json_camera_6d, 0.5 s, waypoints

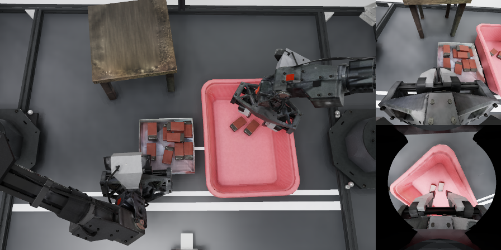R 171 -16 769, -2 29 96, 86 49 -13, 34. L -115 81 749, -4 -52 85, 100 -5 2, 2. Camera 795, 1 -29 -96
{"right": {"position": [0.171, -0.016, 0.769], "rotation": [0.505, -0.823, 0.260, 0.863, 0.487, -0.134], "gripper": 0.034}, "left": {"position": [-0.115, 0.081, 0.749], "rotation": [-0.037, -0.850, -0.526, 0.998, -0.054, 0.017], "gripper": 0.002}}

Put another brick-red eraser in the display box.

{"right": {"position": [0.183, 0.001, 0.821], "rotation": [0.677, -0.707, 0.207, 0.736, 0.644, -0.208], "gripper": 0.033}, "left": {"position": [-0.115, 0.081, 0.749], "rotation": [-0.036, -0.849, -0.527, 0.998, -0.053, 0.016], "gripper": 0.000}}
